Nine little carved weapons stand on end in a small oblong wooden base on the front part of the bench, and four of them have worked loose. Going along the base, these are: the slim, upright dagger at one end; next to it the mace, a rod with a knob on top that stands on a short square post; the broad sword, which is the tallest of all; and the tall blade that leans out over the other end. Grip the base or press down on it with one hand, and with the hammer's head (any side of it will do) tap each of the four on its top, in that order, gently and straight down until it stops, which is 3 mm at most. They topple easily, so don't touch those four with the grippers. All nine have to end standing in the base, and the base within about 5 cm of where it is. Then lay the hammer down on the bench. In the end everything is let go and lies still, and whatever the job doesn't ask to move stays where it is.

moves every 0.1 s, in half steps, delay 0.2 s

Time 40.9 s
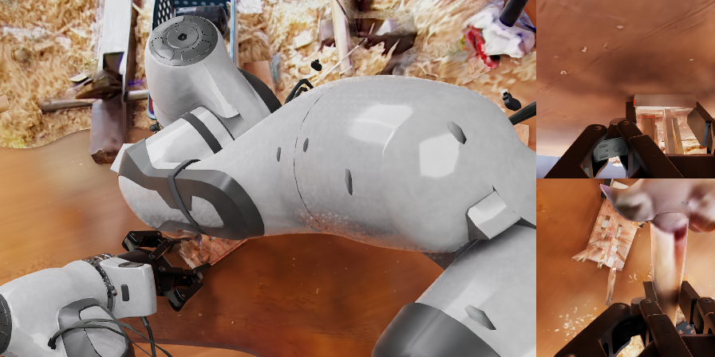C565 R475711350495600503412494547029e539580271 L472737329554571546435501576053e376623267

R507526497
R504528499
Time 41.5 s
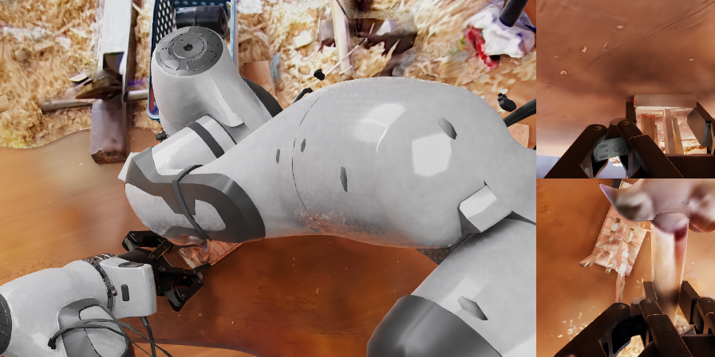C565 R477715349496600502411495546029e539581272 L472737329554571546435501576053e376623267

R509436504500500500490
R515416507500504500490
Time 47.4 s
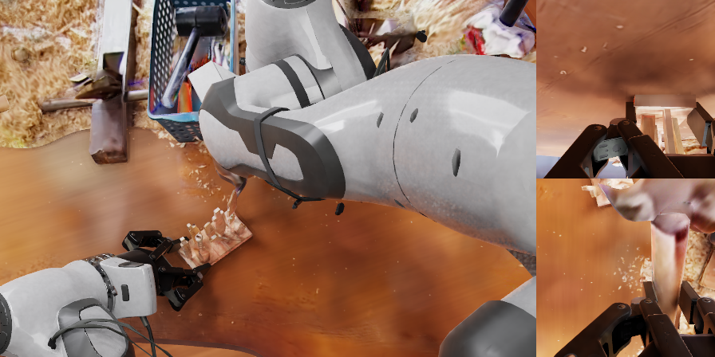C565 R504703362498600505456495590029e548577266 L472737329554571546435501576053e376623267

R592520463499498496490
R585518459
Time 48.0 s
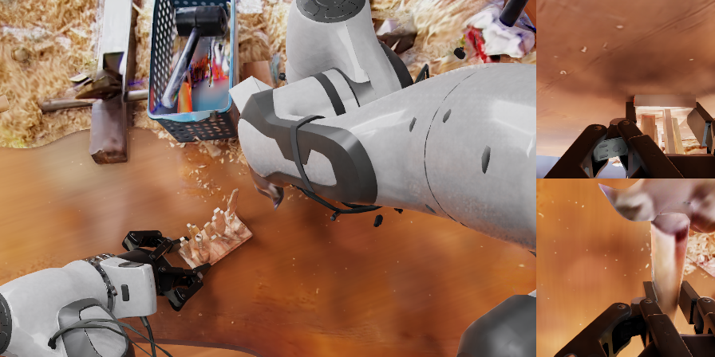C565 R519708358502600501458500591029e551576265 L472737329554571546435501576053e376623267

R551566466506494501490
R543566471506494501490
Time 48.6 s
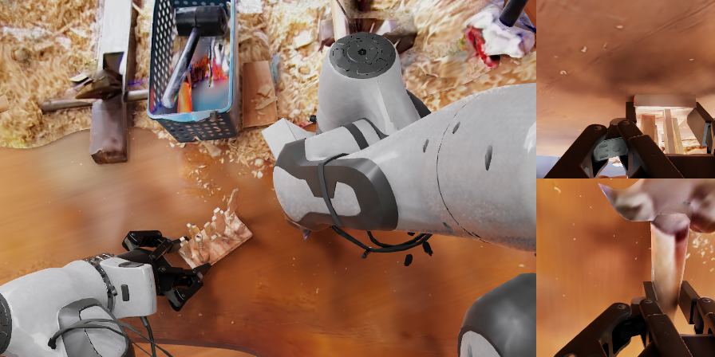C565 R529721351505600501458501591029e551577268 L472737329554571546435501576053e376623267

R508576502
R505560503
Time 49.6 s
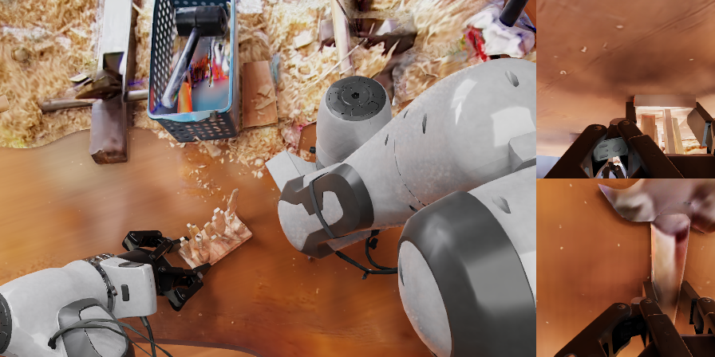C565 R531738349506600502455501589029e546583280 L472737329554571546435501576053e376623268

R503510505503500503516 L498500502500500500523
R503508503502500502529 L498500502500500500536
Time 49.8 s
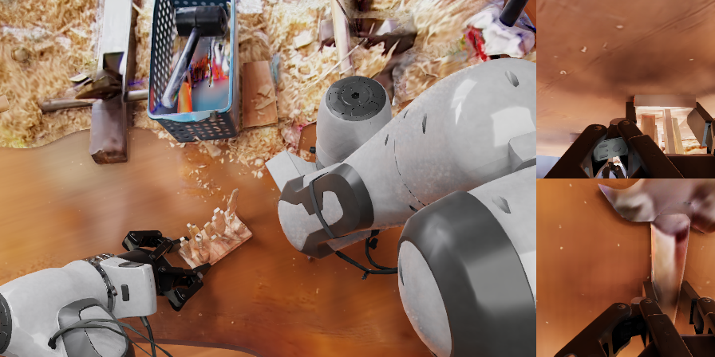C565 R531738350506600502455501589029e546583281 L472737329554571546435501576053e376623268

R502504498502500502523 L500496500500500500528
R499482496500498502528 L496480489500506500520
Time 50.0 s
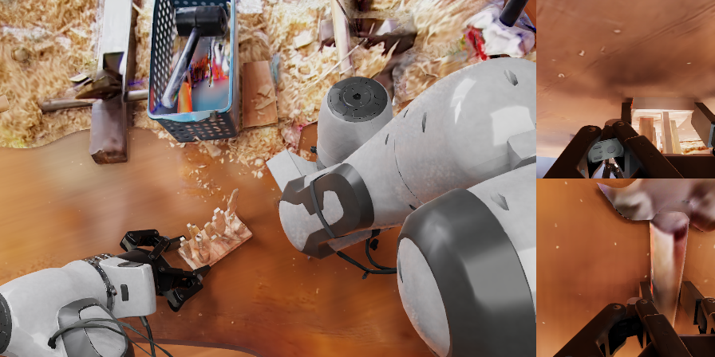C565 R531738350506600503456500590039e546583281 L471738329554571546435501576065e376623268

R495460495500498502519 L488468479500512500511
R495430495500498502520 L474456468500524500500
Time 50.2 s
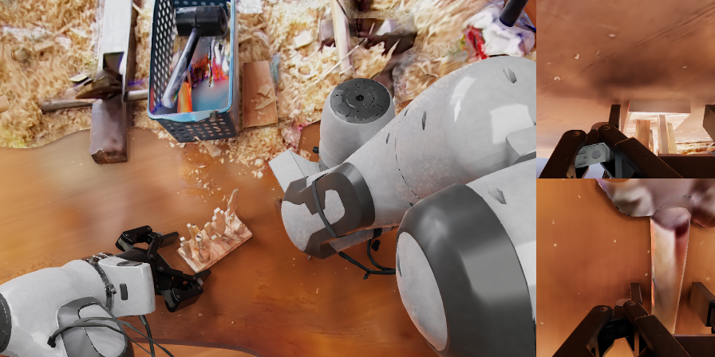C565 R532739351506600503456500590056e546583282 L471738329553571546434500575083e376623267

R495410493500498502511 L472452451496536499500
R499404487498498500509 L476462433492540500500
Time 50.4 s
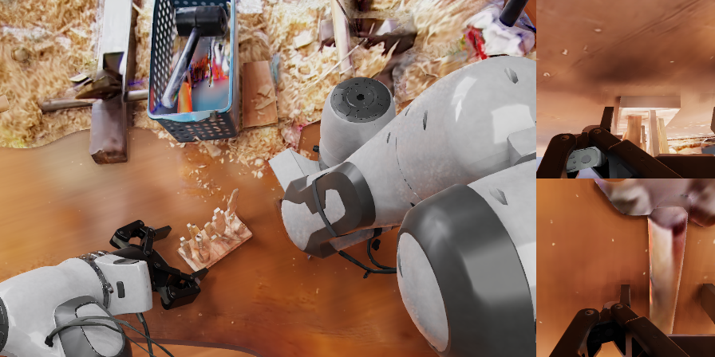C565 R532738351505600504456499590070e547583281 L469736331553570548434498575089e375622265

R500408482496498499510 L480472426491540502500
R501420478496498499509 L493482423489536502500
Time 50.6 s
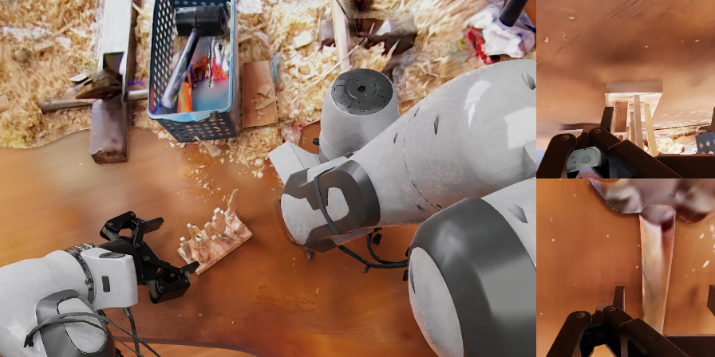C565 R531733353505600505456498590079e548581278 L466732332555568548437497577089e373618258

R501432476496498499509 L506488426489534502500
R501444476 L513492431489532502500
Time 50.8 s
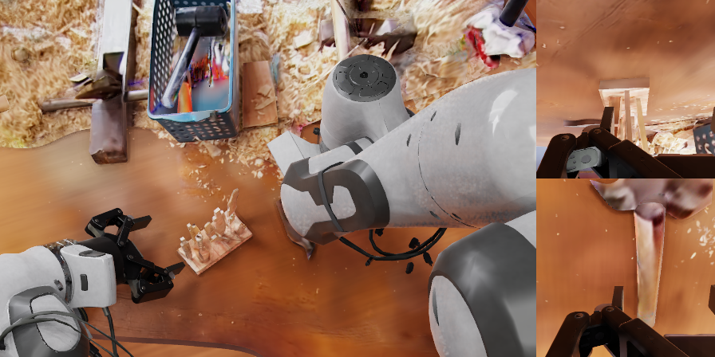C565 R531727353505600505456498590083e550579273 L461729331557568545441497580089e372614249

R502454474 L517496434489530502500
R502460474 L518500436487528501500
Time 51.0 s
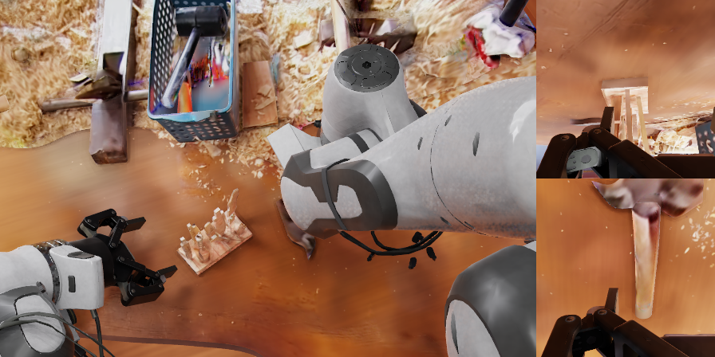C565 R531723353505600505456498590089e551578270 L460727330559568543444496582089e372612244

R502464474 L518500438487526501500
R502466474 L518502438487526501500
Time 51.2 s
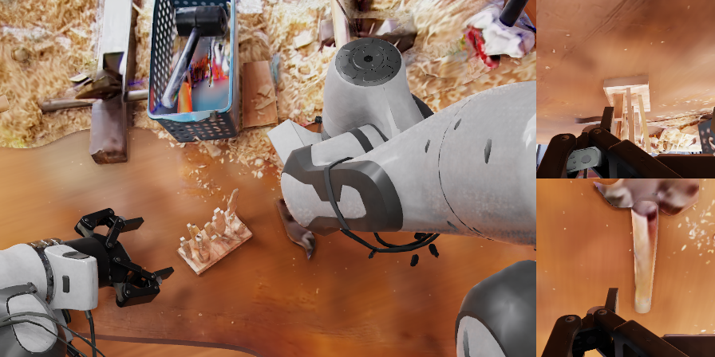C565 R531721353505600505456497590089e552577268 L459726329560568542446496584089e372611241

R502466474 L515502440489526502500
R501468476 L515502440489526502500
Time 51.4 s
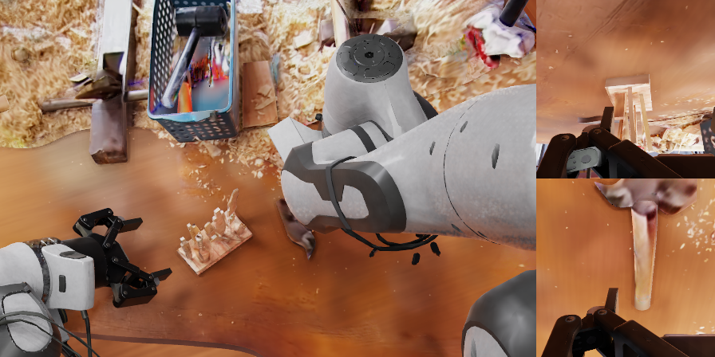C565 R531719353505600505457498590089e552577266 L459726328560569541447496585089e373610239

R501474476 L517504442490524500500
R501478476 L521506443488522499500
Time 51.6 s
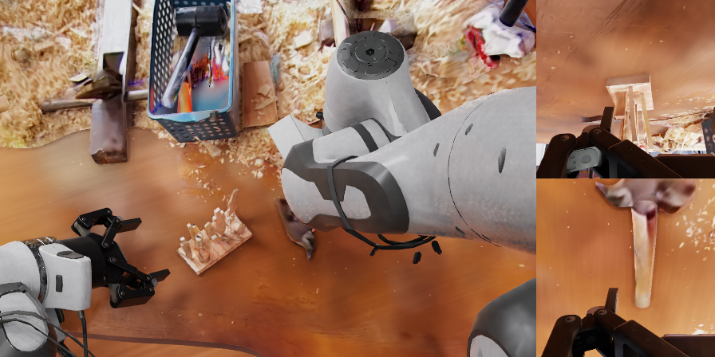C565 R531718353505600505457498590089e553576265 L458725328561569540449496586089e373609237

R501482476494496499500 L523508444488520499500
R501486476494496499500 L526508446488520499500
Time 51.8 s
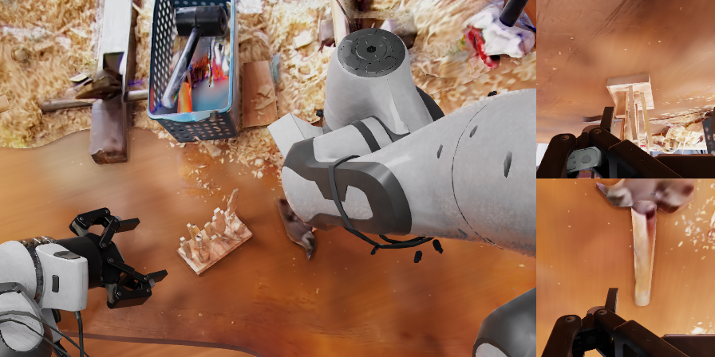C565 R531717353505600505457497590089e553576265 L458725328561569539449496586089e373609236

R499486475 L526508446488520499500
R499486477 L526508446488520499500
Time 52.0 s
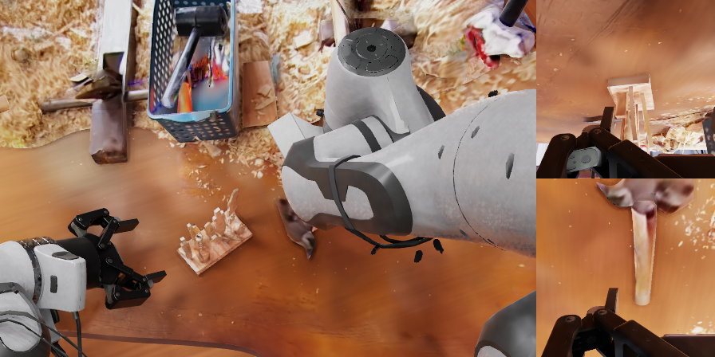C565 R531717353505600505457498590089e553576264 L457725327561569539450496586089e373609235

R500486482 L523510450489518502500
R501490486 L518510455490514500500
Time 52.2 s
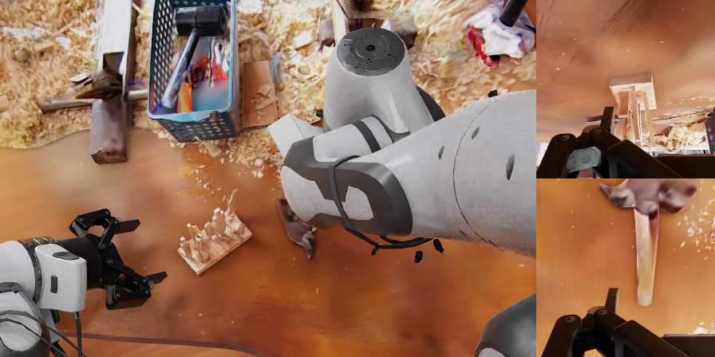C565 R531716352505600504456499590089e553576264 L458725327562569537451497587089e373608235

R504494491 L516510465492510500500
R503500495 L513506478494506499500
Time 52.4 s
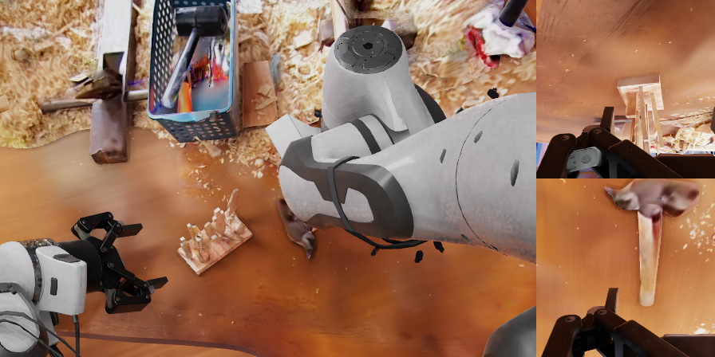C565 R531715351506600503456500590089e554575263 L459725324563570535454498589089e374607234

L508504490
L506500499
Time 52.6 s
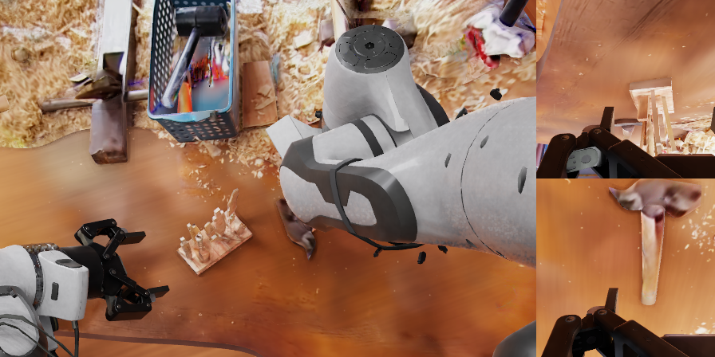C565 R531714350506600503455500589089e554575261 L460726321563571531456499590089e374606234

R498504502 L503500503
R497502503 L501500504
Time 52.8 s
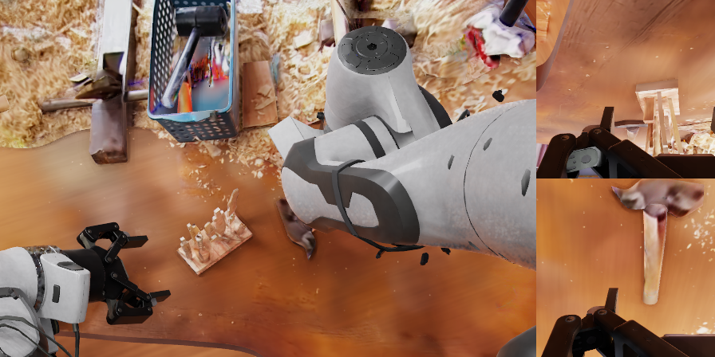C565 R532714350506600503455500589089e554575261 L460726320564571530457500590089e375606234

R497502503 L501500504
R497502503 L501500504
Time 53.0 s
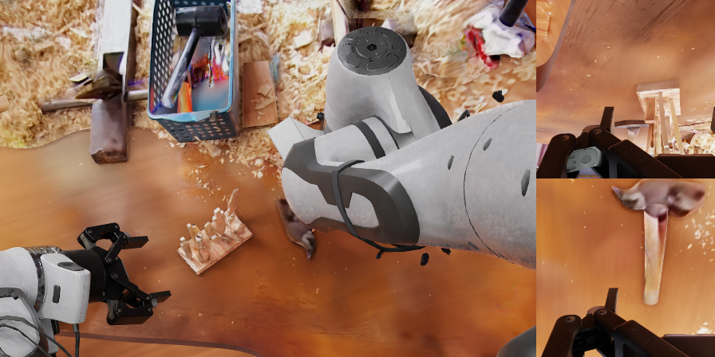C565 R532714350506600503455500589089e554575261 L460726320564571530457500590089e375606234

R497502503 L501500504
R497502503 L501500504
R497502503 L501500504
R497502503 L501500504
R497502503 L501500504
R497502503 L501500504
R497502503 L501500504
R497502503
R497502503
R499502504
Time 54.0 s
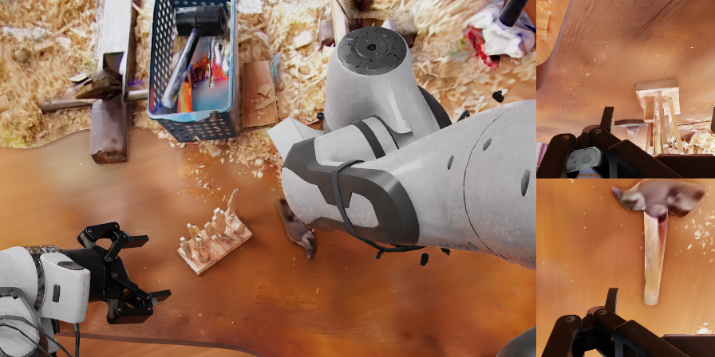C565 R531714350506600503455500589089e554575261 L460726321564571530457500590089e374606234

R499502504
R499502504
